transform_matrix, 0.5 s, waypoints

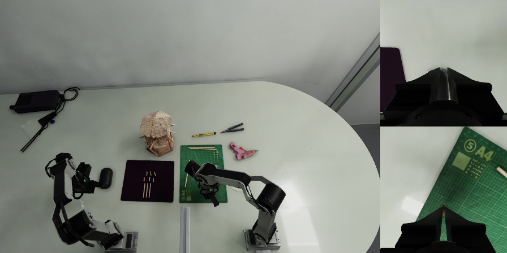R 185 -78 31, -1 -2 -100, 89 45 -2, 3. L 192 428 95, -1 0 -100, 2 100 0, 12. Camera -106 -19 1015, 56 0 -83, -2 -100 -2
right matrix: -0.449 0.893 -0.014 0.185 0.893 0.449 -0.015 -0.078 -0.007 -0.019 -1.000 0.031; gripper: 0.003
left matrix: -1.000 0.021 -0.005 0.192 0.021 1.000 0.002 0.428 0.005 0.002 -1.000 0.095; gripper: 0.012

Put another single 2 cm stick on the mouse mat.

right matrix: -0.877 0.478 0.052 0.219 0.480 0.875 0.059 0.062 -0.017 0.076 -0.997 0.059; gripper: 0.000
left matrix: -1.000 0.020 -0.006 0.192 0.020 1.000 0.002 0.428 0.006 0.002 -1.000 0.095
